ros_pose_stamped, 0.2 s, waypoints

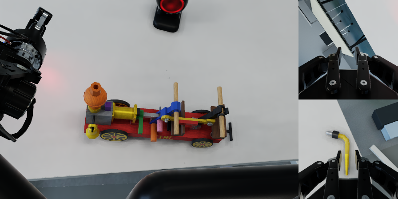R 320 -543 62, 52 -20 -83, -36 -93 0, 30. L 484 294 243, 88 -9 -47, -36 53 -77, 31. Camera 3 197 883, 41 -18 -89, -9 -98 16
right_pose: {position: {x: 0.3205, y: -0.5432, z: 0.0623}, orientation: {x: 0.941, y: -0.175, z: 0.287, w: 0.052}}
right_gripper: {position: 0.0299}
left_pose: {position: {x: 0.4842, y: 0.2940, z: 0.2434}, orientation: {x: -0.394, y: 0.762, z: -0.283, w: 0.429}}
left_gripper: {position: 0.0312}

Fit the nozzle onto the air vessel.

right_pose: {position: {x: 0.3258, y: -0.5442, z: 0.0464}, orientation: {x: 0.941, y: -0.173, z: 0.285, w: 0.050}}
right_gripper: {position: 0.0315}
left_pose: {position: {x: 0.4837, y: 0.2936, z: 0.2422}, orientation: {x: -0.393, y: 0.763, z: -0.282, w: 0.429}}
left_gripper: {position: 0.0316}
